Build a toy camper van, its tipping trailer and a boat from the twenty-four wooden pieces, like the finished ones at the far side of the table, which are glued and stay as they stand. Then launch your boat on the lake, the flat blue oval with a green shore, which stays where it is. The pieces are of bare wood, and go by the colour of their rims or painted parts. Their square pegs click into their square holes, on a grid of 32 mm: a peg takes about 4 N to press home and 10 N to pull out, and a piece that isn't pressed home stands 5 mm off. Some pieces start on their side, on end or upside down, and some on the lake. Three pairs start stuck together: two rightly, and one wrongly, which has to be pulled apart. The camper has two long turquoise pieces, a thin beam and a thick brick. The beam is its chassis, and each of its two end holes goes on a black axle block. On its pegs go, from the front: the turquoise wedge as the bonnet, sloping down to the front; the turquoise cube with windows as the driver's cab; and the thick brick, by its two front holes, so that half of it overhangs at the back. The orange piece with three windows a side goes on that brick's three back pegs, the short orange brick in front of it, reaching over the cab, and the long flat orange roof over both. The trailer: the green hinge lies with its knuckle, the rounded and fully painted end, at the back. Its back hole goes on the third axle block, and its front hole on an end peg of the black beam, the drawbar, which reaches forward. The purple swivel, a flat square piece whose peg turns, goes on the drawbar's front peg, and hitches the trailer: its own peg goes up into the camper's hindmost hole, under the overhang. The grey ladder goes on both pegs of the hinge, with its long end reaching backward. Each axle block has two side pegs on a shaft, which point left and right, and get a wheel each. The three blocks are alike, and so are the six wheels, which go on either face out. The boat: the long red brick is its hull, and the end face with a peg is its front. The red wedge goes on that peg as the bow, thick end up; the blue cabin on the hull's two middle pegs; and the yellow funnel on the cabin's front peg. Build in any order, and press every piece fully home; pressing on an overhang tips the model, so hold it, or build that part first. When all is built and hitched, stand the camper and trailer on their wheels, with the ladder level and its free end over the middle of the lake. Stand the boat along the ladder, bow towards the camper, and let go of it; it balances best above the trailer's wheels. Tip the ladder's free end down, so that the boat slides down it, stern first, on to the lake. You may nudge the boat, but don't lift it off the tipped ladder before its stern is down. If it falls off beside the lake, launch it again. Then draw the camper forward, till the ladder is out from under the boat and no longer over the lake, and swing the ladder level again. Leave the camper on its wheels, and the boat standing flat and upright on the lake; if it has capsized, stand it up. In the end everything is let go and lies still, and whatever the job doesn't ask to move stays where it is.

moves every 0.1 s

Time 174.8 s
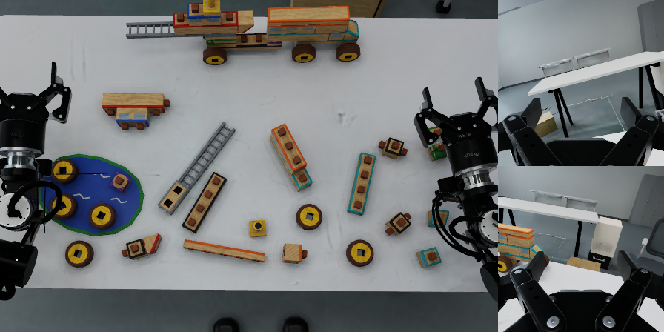C575 R591704343484502599598485516088e616673225 L404697348497493600403475495089e401674227

R500505486495500499491
R501510471490500499491
R502508477492499499494
R502509477491499499490
R501511470489500498491
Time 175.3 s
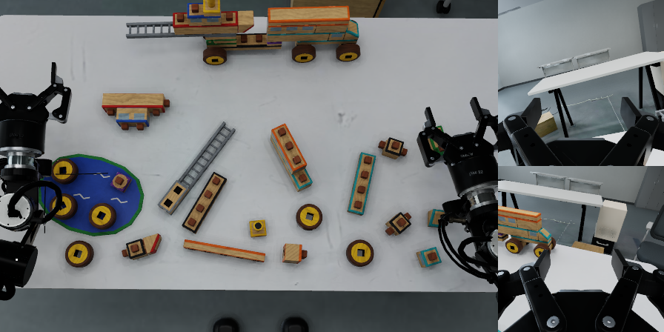C575 R591708331484516597597487519075e622666219 L404697348497493600403475495088e401674227

R502512464488499498494
R501508477492499499500
R502508477492500498490
R501510470489500498490
R502513464487499498494
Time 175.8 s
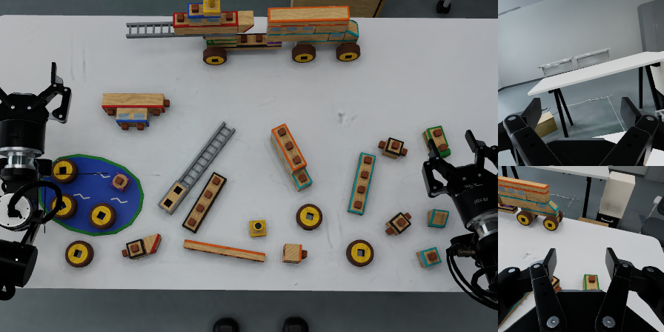C575 R591713316483534593597489522064e627656212 L404697348497493600403475495088e401674227

R502507478492499499500
R502508477492500499491
R501510470490500498491
R501513464488499498494
R501508477492499499500
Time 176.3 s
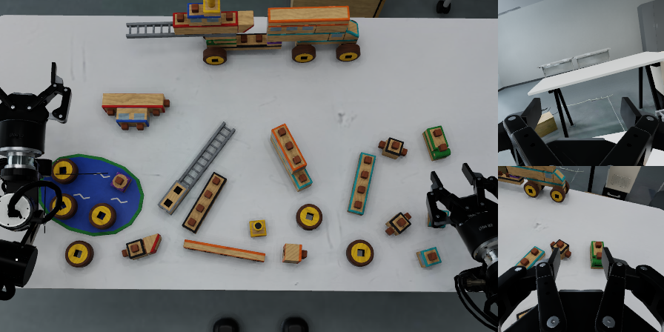C575 R591718303483549585597491524055e629645209 L404697348497493600403475495088e401674227

R502508477491499498492
R501511469489499498492
R501512464488499498495
R502508477492500499500
R502507478492500499500
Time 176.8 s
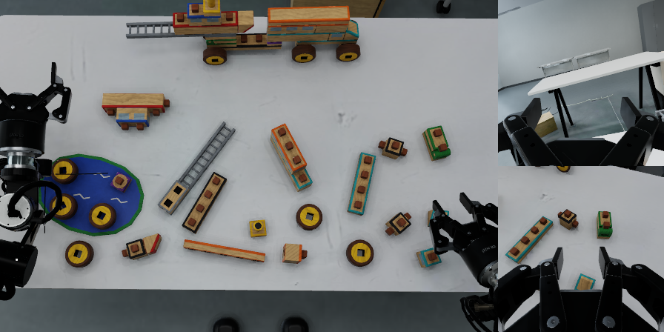C575 R591722289484563576596493526048e630636207 L404697348497493600403475495088e401674227

R501510469489500498500
R501512463487499498500
R502508477492499499500
R502508478492499499500
R501511471489500499500
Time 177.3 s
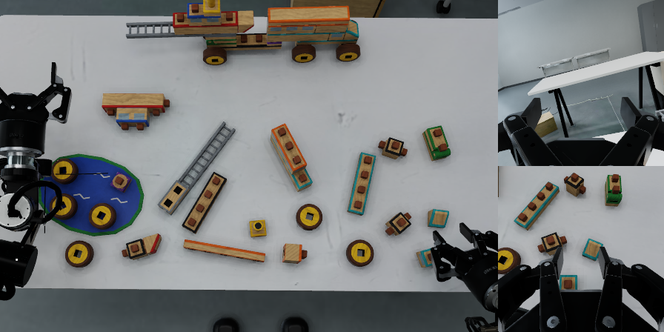C575 R592727275484576563596497528048e629629207 L404697348497493600403475495088e401674227

R500511469489499498500
R500508476492499499500
R500510484494500499500
R500513488495500499500
R498512491496500500500
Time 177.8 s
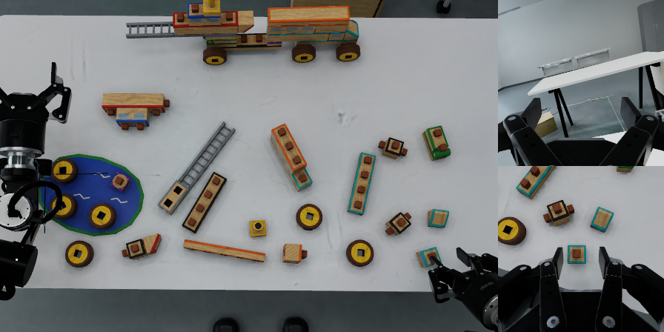C575 R591733266485583553596498529048e629628207 L404697348497493600403475495088e401674227

R500510493496500500500
R500508495
R500507496498500500500
R500507495
R500507495498500500500
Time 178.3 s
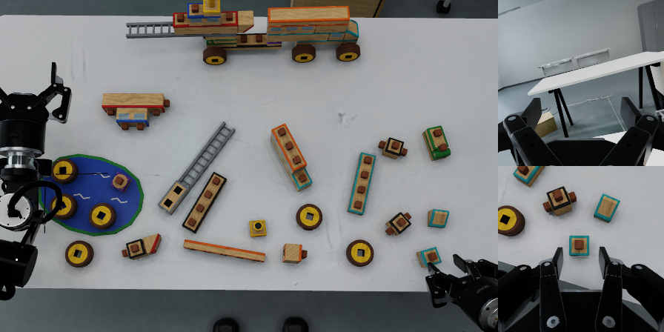C575 R591736263485585550596500529048e629630207 L404697348497493600403475495088e401674227

R500508495497500500500
R500505497
hold
hold
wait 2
R498509505
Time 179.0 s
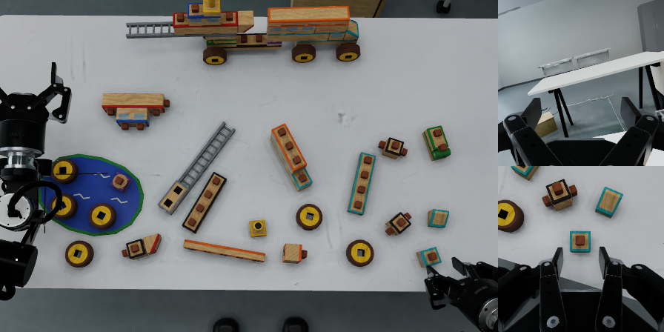C575 R591739262485587548596500529048e629632207 L404697348497493600403475495088e401674227

R496518509
R495516510
R496512508
R498508506
R499506504
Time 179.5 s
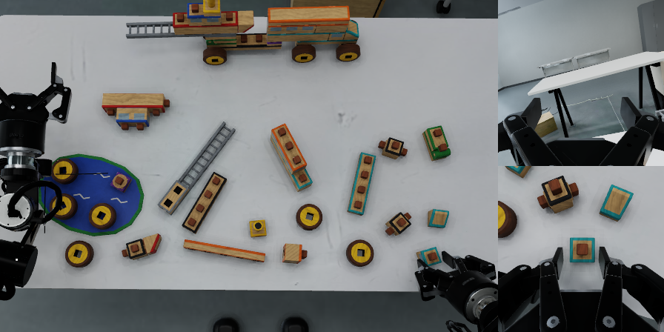C575 R590745265485587548596501529048e630642207 L404697348497493600403475495088e401674227

R500503502500501499460
R501501501500501499460
R499500500500500500466
R499500500500500500470
R499499500500500500470
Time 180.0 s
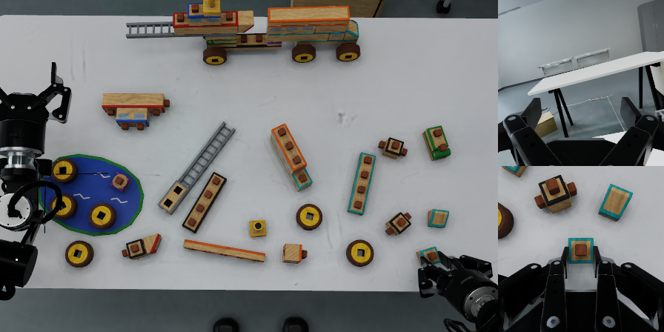C575 R590746266486587548596500528031e630642207 L404697348497493600403475495088e401674227

R500499500500500500470
R500484501
R500468502500499500490
R492465512501490499490
R485469519501483499490
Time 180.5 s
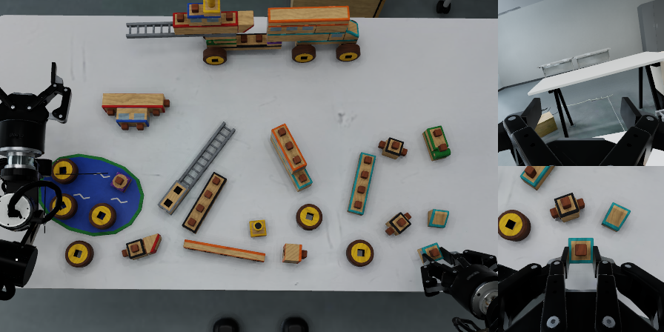C575 R587735268481587545593501537031e630635208 L404697348497493600403475495088e401674227

R481476525502481500490
R481482526502481500490
R480487526501482500490
R479489526501482500490
R478493527501482501490
